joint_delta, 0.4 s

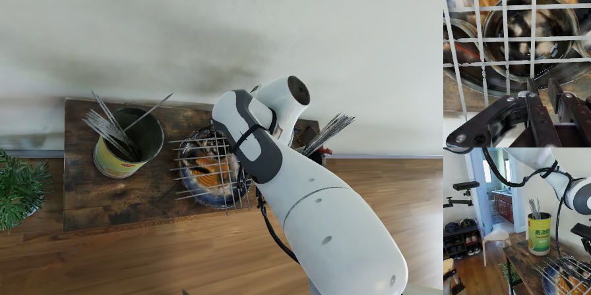R joints -7 41 -13 -93 16 135 -30, 670 -203 81, 5 3 -100, -3 100 3, 19. Camera 447 197 769, 20 -51 -84, -12 -86 49

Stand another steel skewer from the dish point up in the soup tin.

R503510493515479498499501
